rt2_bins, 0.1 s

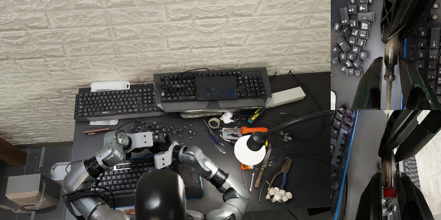R 299 58 93, 35 87 -36, 65 5 76, 13. L 296 92 98, 19 -40 -90, -98 -9 -17, 18. Camera -49 -10 1014, 48 1 -88, -2 -100 -2

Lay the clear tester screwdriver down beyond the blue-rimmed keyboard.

0 128 128 128 128 128 128 255 128 128 128 128 128 127 255
